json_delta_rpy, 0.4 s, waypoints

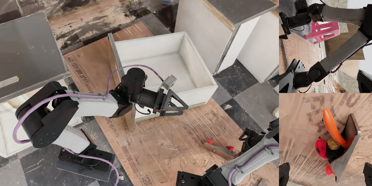R 213 -377 79, 4 31 -95, -97 22 4, 88. L 183 -79 367, -8 -99 -8, -24 -5 97, 78. Camera -153 -20 991, 50 12 -86, 24 -97 0

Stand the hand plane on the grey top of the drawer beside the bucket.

{"right": {"position": {"x": -5.7, "y": 19.1, "z": -55.3}, "rotation": {"roll": -0.6, "pitch": 2.2, "yaw": -3.8}, "grip": 1.00}, "left": {"position": {"x": -9.5, "y": 1.2, "z": -1.2}, "rotation": {"roll": -0.7, "pitch": -0.7, "yaw": -2.2}}}
